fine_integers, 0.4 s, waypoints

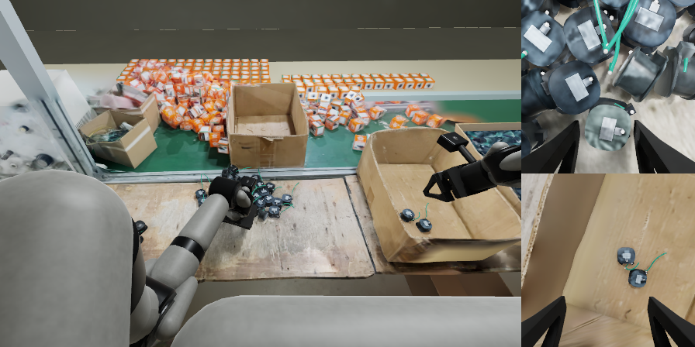R 479 -379 214, 42 14 -90, 32 -95 0, 66. L 516 117 21, 32 -11 -94, -33 -94 0, 43. Base. Camera 63 61 696, 70 0 -72, 0 -100 0
47890,-37899,21426,-29510,-4839,-6839,6641,51645,11688,2056,29956,-5148,5254,4336,0,0,0

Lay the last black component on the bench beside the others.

47883,-37908,21420,-29530,-4833,-6839,6747,51911,11482,1937,29934,-5354,5297,793,-1,0,2
